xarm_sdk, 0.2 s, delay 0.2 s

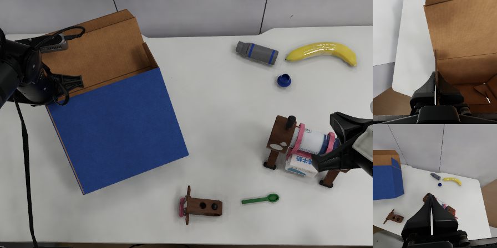R 221 -233 317, 78 27 -56, 32 -95 -1, 0. L 339 313 187, 20 18 -96, 27 -95 -12, 2. Camera -11 -21 851, 40 5 -92, 1 -100 -5
right.set_servo_cartesian([221.2, -233.2, 317.0, -178.7, -55.6, 17.6])
right.set_gripper_position(0)
left.set_servo_cartesian([338.8, 313.0, 186.7, -172.8, -13.9, 14.2])
left.set_gripper_position(21)

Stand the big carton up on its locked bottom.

right.set_servo_cartesian([221.2, -234.2, 319.1, -179.8, -55.4, 18.5])
left.set_servo_cartesian([358.4, 297.8, 219.0, -173.0, -25.4, 0.8])
left.set_gripper_position(0)
